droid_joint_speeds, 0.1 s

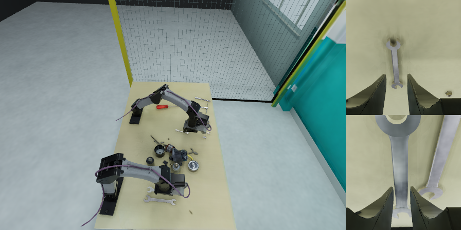R joints 8 102 68 -58 0 8, 267 -270 41, -3 -1 -100, 0 -100 1, 18. L joints -19 138 122 -75 0 -8, 403 163 39, -2 0 -100, -20 -98 0, 23. Camera 371 -534 1057, -6 63 -77, 100 10 1

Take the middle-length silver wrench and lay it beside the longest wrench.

[0.00, -0.01, -0.01, 0.00, 0.00, 0.00, 1.00, 0.00, -0.02, -0.02, 0.02, 0.00, 0.00, 0.74]
